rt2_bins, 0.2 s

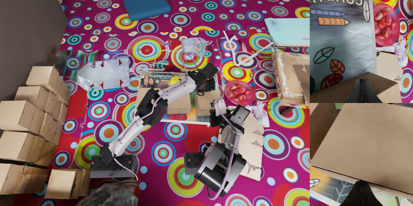R 232 -282 78, 72 20 -66, 27 -96 1, 0. L 382 -291 78, 32 -51 -80, -17 -86 48, 0. Camera -138 8 919, 46 0 -89, -3 -100 -2

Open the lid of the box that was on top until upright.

0 129 128 135 129 124 128 255 128 128 128 128 128 128 255
